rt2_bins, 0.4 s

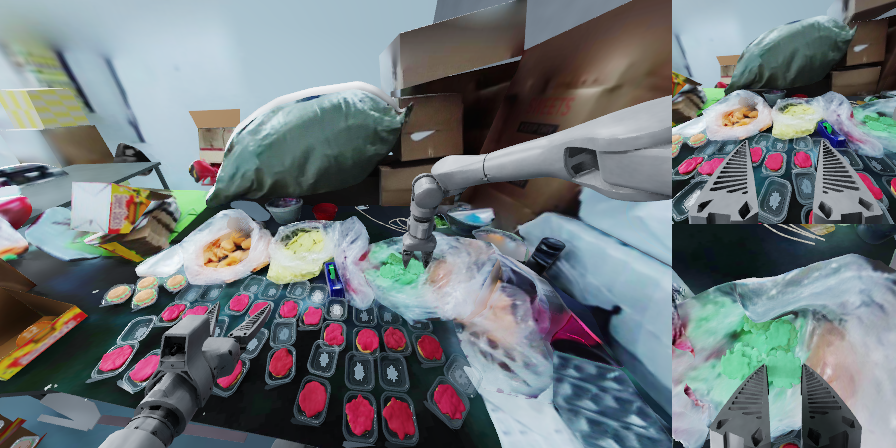R 587 -282 124, 14 -17 -98, -20 -97 14, 59. L 348 259 214, 93 -1 -35, -1 -100 -2, 119. Base. Camera 48 26 657, 84 -1 -54, -1 -100 0

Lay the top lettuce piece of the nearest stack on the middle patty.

0 85 154 125 138 138 143 136 128 128 128 128 128 128 3 128 128 128
